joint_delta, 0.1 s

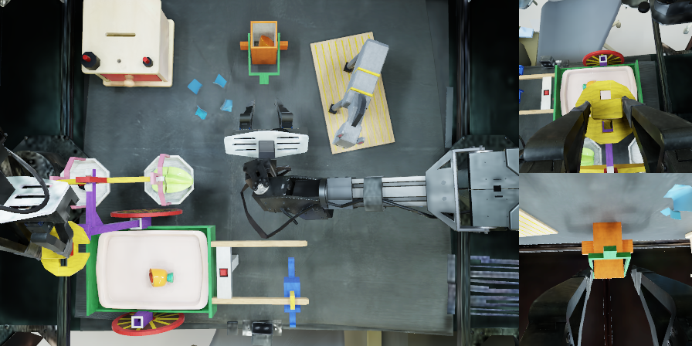R joints 2 29 -1 -54 73 -64, 154 -2 99, 78 1 -63, -1 100 1, 37. L joints 17 -31 14 -48 107 93, -88 270 363, -72 -11 -69, -3 99 -13, 31. Camera -3 0 852, 3 1 -100, 0 -100 -1

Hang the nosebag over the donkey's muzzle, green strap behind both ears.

R495500494497503495501 L500500500500500500489
